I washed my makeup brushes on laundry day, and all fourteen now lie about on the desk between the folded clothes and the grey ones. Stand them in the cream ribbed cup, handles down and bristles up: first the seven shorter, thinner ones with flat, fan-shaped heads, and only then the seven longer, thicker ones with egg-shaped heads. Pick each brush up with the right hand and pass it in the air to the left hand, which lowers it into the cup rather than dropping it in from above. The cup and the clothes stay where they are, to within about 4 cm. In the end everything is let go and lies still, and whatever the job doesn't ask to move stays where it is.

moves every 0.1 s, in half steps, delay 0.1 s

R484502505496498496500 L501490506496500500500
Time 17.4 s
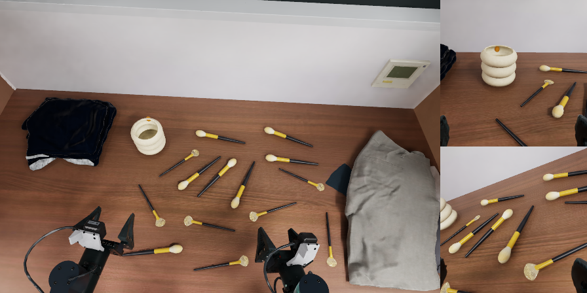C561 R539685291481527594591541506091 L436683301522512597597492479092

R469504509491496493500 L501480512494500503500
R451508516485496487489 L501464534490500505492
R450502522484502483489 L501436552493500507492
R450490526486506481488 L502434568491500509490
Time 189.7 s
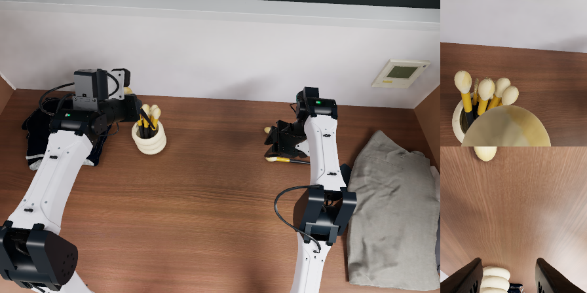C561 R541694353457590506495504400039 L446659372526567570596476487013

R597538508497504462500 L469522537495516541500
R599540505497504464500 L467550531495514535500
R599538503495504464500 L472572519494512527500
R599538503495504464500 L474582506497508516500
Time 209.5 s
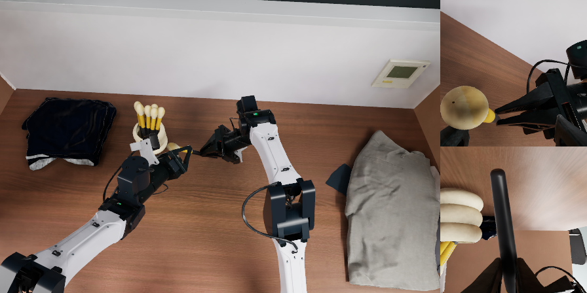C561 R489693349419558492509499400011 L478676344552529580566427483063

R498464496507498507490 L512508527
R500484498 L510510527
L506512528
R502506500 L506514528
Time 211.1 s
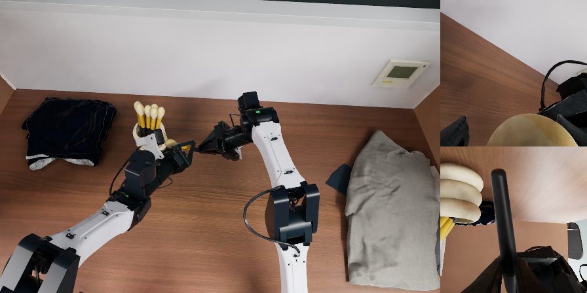C561 R488686348417555493510504401011 L479679349551529581566426485063

R500504502
R500506502 L500500500500500500460
R500508500 L502500502500500500460
R500508500 L502500502500500500477
R502508498
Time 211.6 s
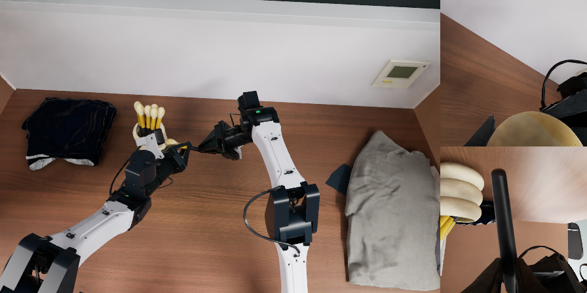C561 R488686348417555494510504401011 L480679350551529581566426485023

R502506500
R500504500
R500504500
hold
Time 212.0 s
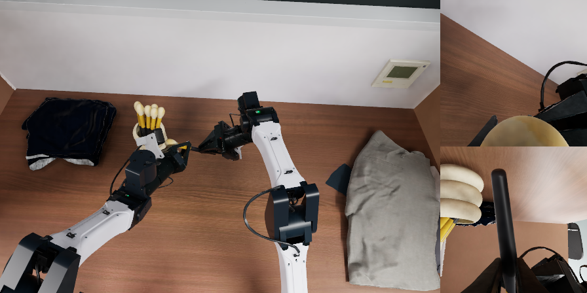C561 R488687348417555493510504401011 L480679350551529581566426485021

hold
hold
R500500500500500500507 L500500498498500500495
L500502500498500500495
L500500500500500500494
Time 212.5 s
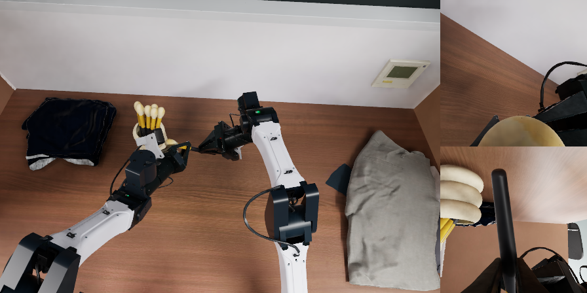C561 R488687349417555493510503401011 L480679350551529581566426485018

L500502498500500500494
L498502500498500500495
L498502500498500500495
R508494499500500500528 L490500503500500500495
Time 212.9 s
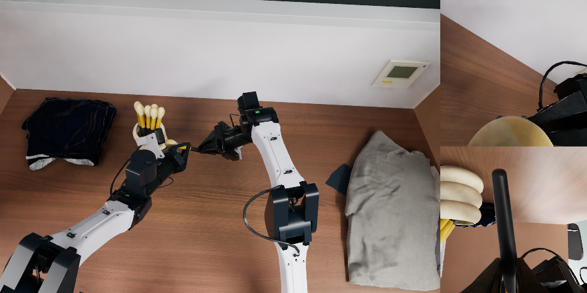C561 R488687348417555493510503401011 L480678350551529581566426485013

R516488501500500500528 L482496504500500500495
R530478501502500502516 L469482511499500510507
R545472506 L456468520498500520500
R558472503506500501500 L448436529504504528500
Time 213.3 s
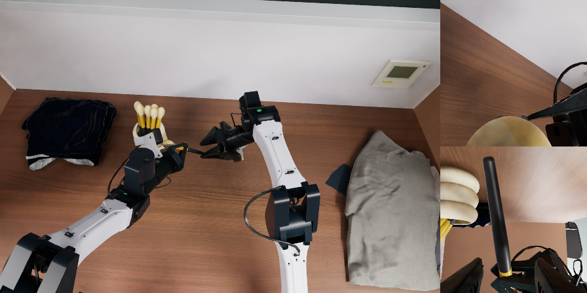C561 R491685347417556492510500401039 L476682351548536580569428491013

R562472499508500503500 L447406535513506531500
R562476493510498503500 L447396535517510535500
R561476485510496503500 L447400535515512537500
R552476479510496503500 L445410537511514539500
